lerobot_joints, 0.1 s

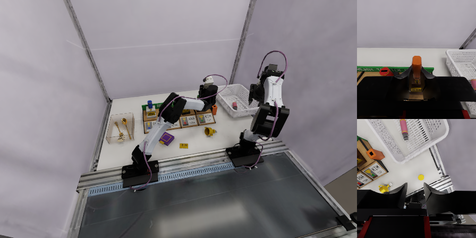R joints -33 57 68 -67 -3 -5, 179 -416 229, 50 -26 -83, -46 -89 0, 50. L joints -62 137 108 29 -62 -1, 426 -159 195, 100 2 0, 2 -100 1, 20. Camera -432 176 756, 72 -14 -68, -19 -98 0
{"right_j1.pos": -33.4, "right_j2.pos": 56.7, "right_j3.pos": 68.0, "right_j4.pos": -67.4, "right_j5.pos": -3.1, "right_j6.pos": -4.8, "right_grip.pos": 56, "left_j1.pos": -61.6, "left_j2.pos": 137.5, "left_j3.pos": 108.2, "left_j4.pos": 29.0, "left_j5.pos": -62.2, "left_j6.pos": -1.1, "left_grip.pos": 22}

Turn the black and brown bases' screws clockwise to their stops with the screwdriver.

{"right_j1.pos": -33.4, "right_j2.pos": 56.7, "right_j3.pos": 68.0, "right_j4.pos": -67.4, "right_j5.pos": -3.1, "right_j6.pos": -4.8, "right_grip.pos": 56, "left_j1.pos": -61.5, "left_j2.pos": 137.7, "left_j3.pos": 107.4, "left_j4.pos": 29.9, "left_j5.pos": -61.7, "left_j6.pos": -1.2, "left_grip.pos": 0}
